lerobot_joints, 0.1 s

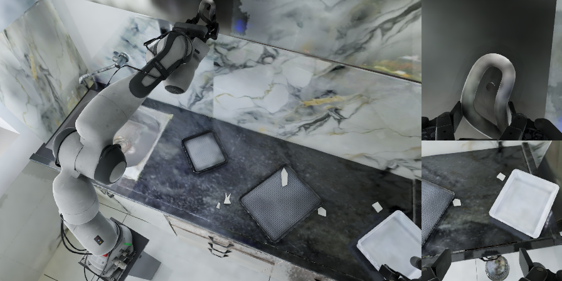R joints -2 -65 -9 -162 -6 127 -6, 348 -526 599, 50 -1 -87, -1 -100 1, 89. L joints -13 15 13 -78 134 165 -143, 833 431 887, 97 17 16, 16 -98 9, 63. Camera 15 -30 1534, 44 24 -86, 48 -88 0
{"right_j1.pos": -2.0, "right_j2.pos": -65.1, "right_j3.pos": -9.3, "right_j4.pos": -162.4, "right_j5.pos": -6.1, "right_j6.pos": 127.1, "right_j7.pos": -6.2, "right_grip.pos": 100, "left_j1.pos": -13.4, "left_j2.pos": 14.7, "left_j3.pos": 13.2, "left_j4.pos": -78.3, "left_j5.pos": 134.3, "left_j6.pos": 164.7, "left_j7.pos": -142.7, "left_grip.pos": 71}

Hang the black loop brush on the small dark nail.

{"right_j1.pos": -2.0, "right_j2.pos": -65.1, "right_j3.pos": -9.3, "right_j4.pos": -162.4, "right_j5.pos": -6.1, "right_j6.pos": 127.1, "right_j7.pos": -6.2, "right_grip.pos": 100, "left_j1.pos": -11.9, "left_j2.pos": 19.0, "left_j3.pos": 13.3, "left_j4.pos": -72.1, "left_j5.pos": 131.8, "left_j6.pos": 168.4, "left_j7.pos": -141.7, "left_grip.pos": 26}
